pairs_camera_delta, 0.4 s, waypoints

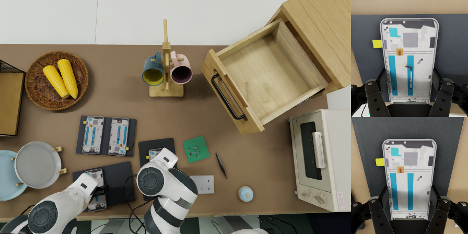R -70 221 825, -2 17 99, 99 -12 4, 76. L -336 305 804, -4 17 98, 98 -18 7, 76. Camera 873, 3 -16 -99

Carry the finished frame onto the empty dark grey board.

R: position x=-2 y=+2 z=+10 rotation rx=+0.2 ry=-0.5 rz=+0.2 grip=-16 | L: position x=+1 y=-5 z=+8 rotation rx=+1.0 ry=+0.4 rz=-0.5 grip=+12
